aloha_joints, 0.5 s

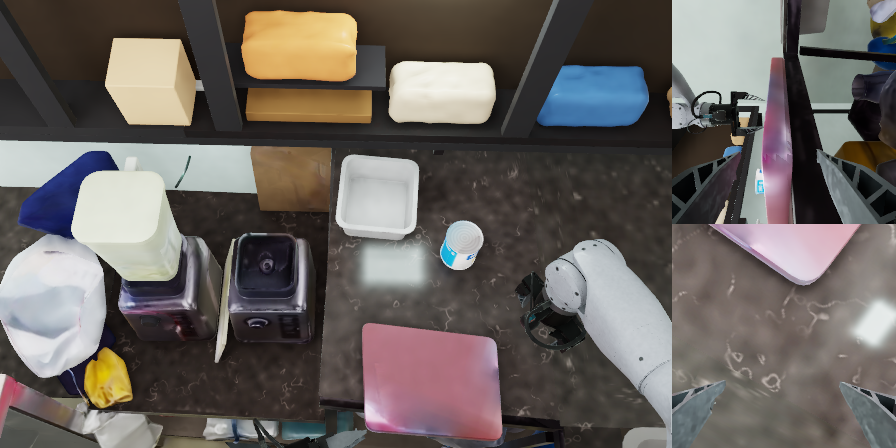R joints 31 -23 -51 -92 7 -13 68, 390 -380 309, 0 1 -100, 85 52 1, 82. L joints -49 67 108 -111 104 -36 30, 193 -47 255, 40 -91 -1, -1 1 -100, 59. Camera 25 -7 1437, 45 1 -89, 3 -100 0
[-0.863, 1.165, 1.890, -1.939, 1.809, -0.626, 0.524, 0.71, 0.547, -0.399, -0.889, -1.604, 0.119, -0.227, 1.180, 1.00]

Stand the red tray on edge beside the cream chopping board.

[-0.982, 1.296, 1.989, -1.876, 1.844, -0.619, 0.425, 0.21, 0.547, -0.399, -0.889, -1.604, 0.119, -0.227, 1.180, 1.00]
